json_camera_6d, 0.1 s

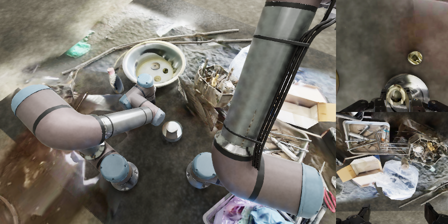R 420 -254 505, 28 8 96, -82 -49 28, 87. L -103 1 1133, 2 49 87, -77 -55 33, 31. Camera 1037, -2 -48 -87
{"right": {"position": [0.420, -0.254, 0.505], "rotation": [-0.494, 0.866, 0.074, -0.825, -0.494, 0.276], "gripper": 0.087}, "left": {"position": [-0.103, 0.001, 1.133], "rotation": [-0.640, 0.676, -0.366, -0.768, -0.550, 0.329], "gripper": 0.031}}

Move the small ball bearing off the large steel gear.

{"right": {"position": [0.420, -0.254, 0.505], "rotation": [-0.494, 0.866, 0.074, -0.825, -0.494, 0.276], "gripper": 0.087}, "left": {"position": [-0.104, -0.004, 1.125], "rotation": [-0.639, 0.678, -0.362, -0.768, -0.549, 0.329], "gripper": 0.026}}
